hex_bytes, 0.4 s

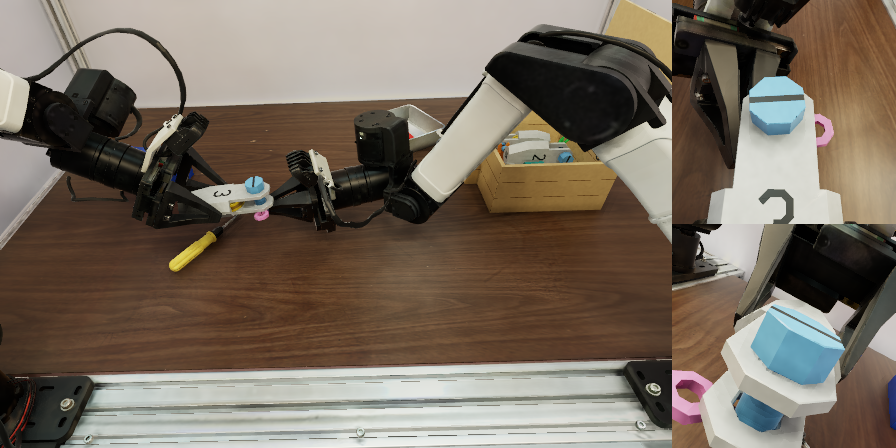R -111 383 478, -97 8 -22, -24 -42 87, 3. L -175 350 451, 88 48 0, 1 -1 -100, 55. Camera 454, -2 66 75, 100 3 0

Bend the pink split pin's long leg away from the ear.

7FF7F98028027ED7FCFFF8067FB7FE801809808D72
